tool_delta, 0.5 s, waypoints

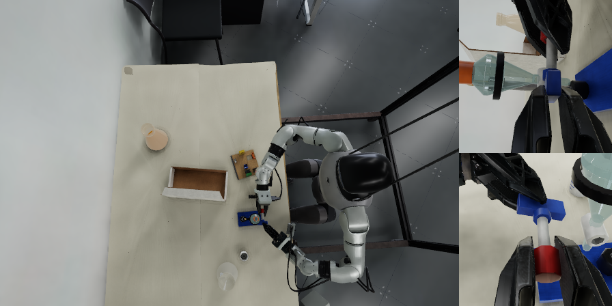R 134 1064 16, 0 36 -93, -100 0 0, 15. L 143 1059 -28, -70 18 69, 24 97 -1, 8. Camera 1143, 0 97 25, 100 0 0

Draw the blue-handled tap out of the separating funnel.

R507497503501503498494 L509499504501504499493
